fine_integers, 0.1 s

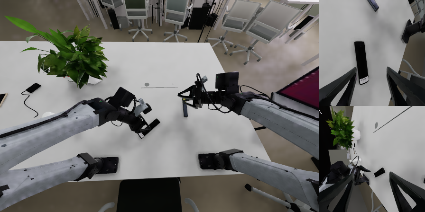R 297 -129 166, 28 84 -47, 0 -49 -87, 79. L 184 66 90, -12 -63 -77, -71 -48 51, 66. Camera 61 8 564, 44 -3 -90, -3 -100 2
29708,-12917,16638,-20680,1764,-2956,7890,18433,6605,8959,22405,-10055,2089,6557

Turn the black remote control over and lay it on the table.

29701,-12909,16952,-20637,1667,-3062,7804,18037,7465,7314,24851,-10891,2483,6540
